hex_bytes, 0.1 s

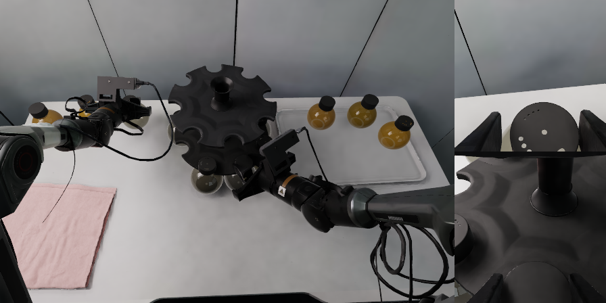R 51 566 338, -56 49 67, 79 5 61, 40. L -262 585 546, 5 50 87, 100 0 -6, 49. Camera 687, 2 84 55, 100 -2 0

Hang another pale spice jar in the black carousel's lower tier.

80D7FF8027FF8028085BA80D7FB7F98008008009FE
